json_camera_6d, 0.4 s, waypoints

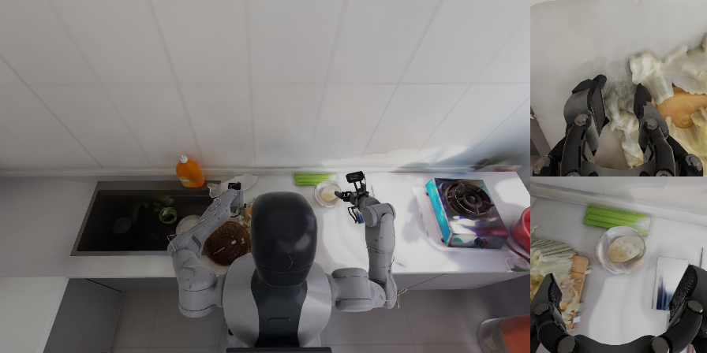R 380 59 1246, -21 -35 91, 97 -20 15, 121. L -147 175 1497, 0 30 95, 100 0 0, 28. Camera 1379, 0 -53 -85
{"right": {"position": [0.380, 0.059, 1.246], "rotation": [-0.127, -0.916, -0.381, 0.968, -0.198, 0.152], "gripper": 0.121}, "left": {"position": [-0.147, 0.175, 1.497], "rotation": [-0.005, -0.955, 0.297, 1.000, -0.005, 0.004], "gripper": 0.028}}

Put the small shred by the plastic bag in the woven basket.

{"right": {"position": [0.380, 0.059, 1.246], "rotation": [-0.127, -0.916, -0.381, 0.968, -0.198, 0.152], "gripper": 0.121}, "left": {"position": [-0.148, 0.178, 1.503], "rotation": [-0.012, -0.955, 0.296, 1.000, -0.011, 0.007], "gripper": 0.010}}
